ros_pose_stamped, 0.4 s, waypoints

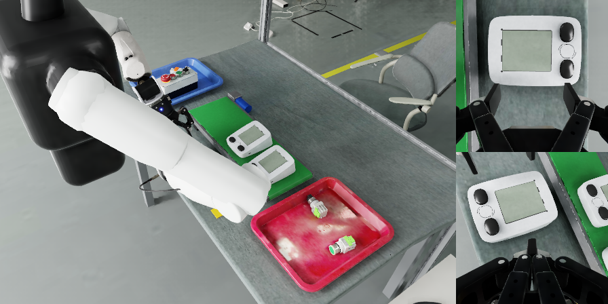R 256 -67 66, 49 44 -75, 87 -35 36, 0. L 264 60 61, 24 -37 -90, -97 -2 -26, 78. Camera -60 -775 870, 37 62 -69, 86 -52 0
right_pose: {position: {x: 0.2559, y: -0.0669, z: 0.0665}, orientation: {x: -0.742, y: -0.571, z: -0.350, w: 0.027}}
right_gripper: {position: 0.0000}
left_pose: {position: {x: 0.2638, y: 0.0604, z: 0.0611}, orientation: {x: 0.678, y: -0.699, z: 0.224, w: 0.042}}
left_gripper: {position: 0.0776}

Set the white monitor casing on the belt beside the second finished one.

right_pose: {position: {x: 0.2500, y: -0.0615, z: 0.0641}, orientation: {x: -0.754, y: -0.540, z: -0.374, w: 0.026}}
left_pose: {position: {x: 0.2701, y: 0.0695, z: 0.0616}, orientation: {x: 0.685, y: -0.701, z: 0.197, w: 0.017}}
left_gripper: {position: 0.0777}
